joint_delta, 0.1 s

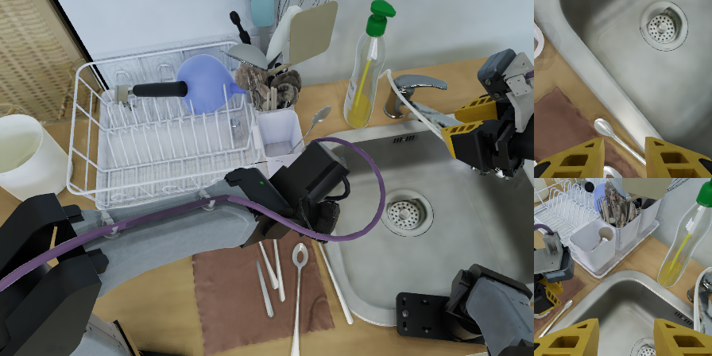R joints -20 53 61 -76 -57 -65, 210 -249 431, 65 57 -51, 66 -75 1, 30. L joints -47 95 59 -24 -3 -25, 195 -74 238, 29 -41 -87, -61 -77 16, 22. Camera -74 21 882, 48 -2 -88, -14 -99 -5

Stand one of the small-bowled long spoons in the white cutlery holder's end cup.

R500500500500500500499 L463546559400466314501
